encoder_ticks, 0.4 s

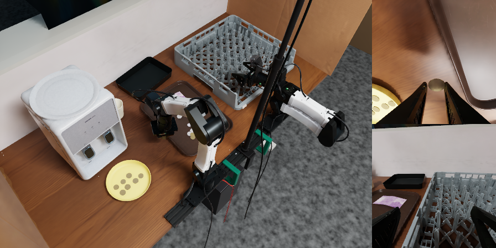R joints -1 1 1 -5 -8 1, 242 -233 188, 99 11 -8, 11 -99 -2, 93. L joints -6 88 53 -49 0 24, 274 226 76, 12 0 -99, -48 -87 -6, 23. Camera -302 672 1134, 42 -42 -80, -70 -71 1
2039,2059,2058,1995,1958,2060,93,1978,3052,2649,1494,2052,2318,23

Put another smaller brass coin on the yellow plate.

2039,2059,2058,1995,1958,2060,93,2111,3034,2605,1505,2052,2544,18
